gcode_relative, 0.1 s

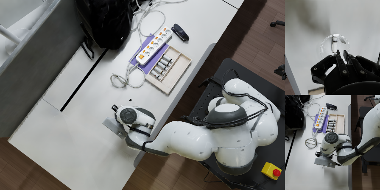R 481 357 111, 23 4 -97, 97 -9 22, 19. Camera 329 346 1231, 9 -14 -99, -83 -56 0

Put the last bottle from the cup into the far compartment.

G4 P0
